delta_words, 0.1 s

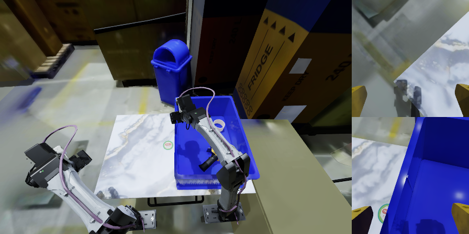R 25 624 510, -21 74 64, 95 1 30, 86. L -453 604 204, -40 86 32, 64 1 77, 94. Camera 889, -1 78 63, 100 1 0

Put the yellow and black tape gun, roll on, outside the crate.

R right 44 down 20 near 31 tipnear 6 ccw 5 tipright 9 open 1 L left 4 ccw 1
